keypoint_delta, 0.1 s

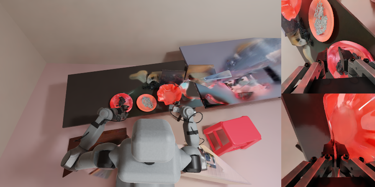R 299 1245 652, -10 74 67, 6 -67 74, 6. L -115 1178 577, 43 71 57, -42 71 -57, 21. Camera 1328, 0 85 52, 100 0 0

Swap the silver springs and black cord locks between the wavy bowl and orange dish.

R520508505489502494490512486 L500500500498503497502497502
